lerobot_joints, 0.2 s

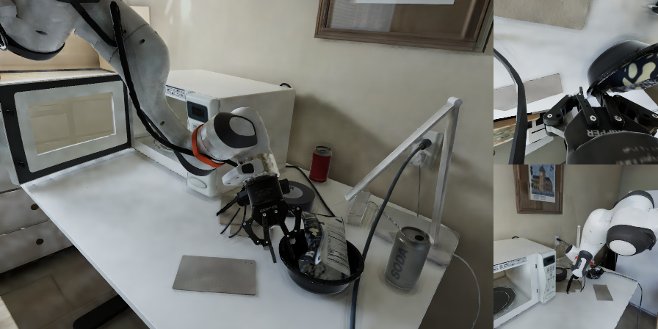R joints -140 -58 128 -109 -1 133 143, 536 -229 49, -29 -66 -69, 65 -67 37, 34. Camera 58 -508 479, 71 59 -39, 66 -75 7
{"j1.pos": -140.4, "j2.pos": -57.9, "j3.pos": 128.3, "j4.pos": -108.6, "j5.pos": -0.7, "j6.pos": 132.9, "j7.pos": 142.8, "grip.pos": 39}

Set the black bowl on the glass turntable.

{"j1.pos": -141.6, "j2.pos": -59.1, "j3.pos": 129.0, "j4.pos": -107.3, "j5.pos": -0.5, "j6.pos": 133.2, "j7.pos": 142.5, "grip.pos": 39}
